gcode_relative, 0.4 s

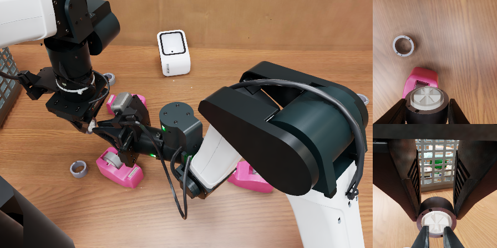R 302 151 121, 27 96 -1, 96 -27 0, 12. L 310 174 137, 3 13 -99, 97 -25 -1, 34. Camera -22 -31 545, 63 1 -78, 2 -100 0

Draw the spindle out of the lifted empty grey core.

T1 G91 G1 X1.1 Y2.0 Z0.1 A0.0 B0.0 C0.0 S12.1
T2 G91 G1 X0.0 Y0.0 Z0.0 A0.0 B0.0 C0.0 S27.7
